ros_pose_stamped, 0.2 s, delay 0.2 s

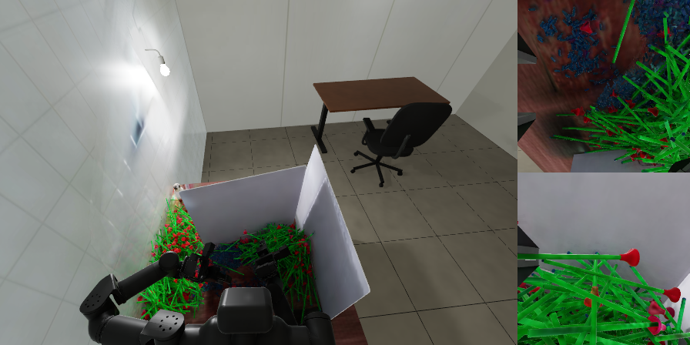R 460 -47 227, 85 9 -53, -44 -43 -79, 6. L 262 133 236, -4 -60 -80, -10 -79 60, 48. Camera -60 -59 1338, 69 3 -73, 2 -100 -2
right_pose: {position: {x: 0.4600, y: -0.0474, z: 0.2268}, orientation: {x: -0.750, y: 0.448, z: -0.388, w: 0.293}}
right_gripper: {position: 0.0059}
left_pose: {position: {x: 0.2621, y: 0.1328, z: 0.2359}, orientation: {x: 0.947, y: -0.053, z: -0.004, w: 0.317}}
left_gripper: {position: 0.0476}

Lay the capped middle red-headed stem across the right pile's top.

right_pose: {position: {x: 0.4899, y: -0.0911, z: 0.2203}, orientation: {x: -0.679, y: 0.554, z: -0.417, w: 0.238}}
right_gripper: {position: 0.0000}
left_pose: {position: {x: 0.2624, y: 0.1328, z: 0.2361}, orientation: {x: 0.947, y: -0.052, z: -0.004, w: 0.317}}
left_gripper: {position: 0.0481}
